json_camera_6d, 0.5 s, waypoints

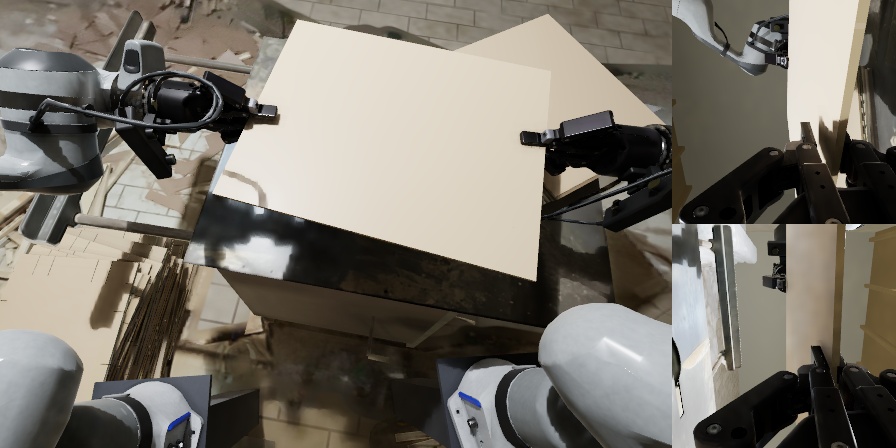R 282 -123 509, -99 -12 1, 4 -38 -92, 6. L -101 -163 524, 99 11 -2, -3 39 92, 18. Camera 676, 3 -38 -92
{"right": {"position": [0.282, -0.123, 0.509], "rotation": [-0.113, 0.917, -0.383, 0.039, -0.381, -0.924], "gripper": 0.006}, "left": {"position": [-0.101, -0.163, 0.524], "rotation": [-0.113, 0.916, -0.386, -0.028, 0.386, 0.922], "gripper": 0.018}}

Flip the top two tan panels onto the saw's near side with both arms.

{"right": {"position": [0.282, -0.123, 0.508], "rotation": [-0.107, 0.819, -0.563, 0.057, -0.561, -0.826], "gripper": 0.000}, "left": {"position": [-0.102, -0.167, 0.514], "rotation": [-0.105, 0.818, -0.566, -0.050, 0.564, 0.824], "gripper": 0.000}}
